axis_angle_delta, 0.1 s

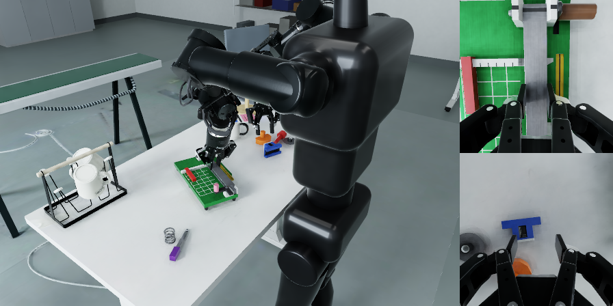R 322 -222 90, -26 26 -93, 51 85 9, 58. L 372 25 56, 26 -13 -96, -46 -89 0, 27. Camera -257 801 704, 50 -69 -52, -81 -59 0

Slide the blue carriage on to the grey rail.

right position: -0.2 -1.0 -0.5; rotation: -0.44 0.34 0.83 6.9; gripper: 5.8
left position: 0.0 0.0 0.0; gripper: 2.7
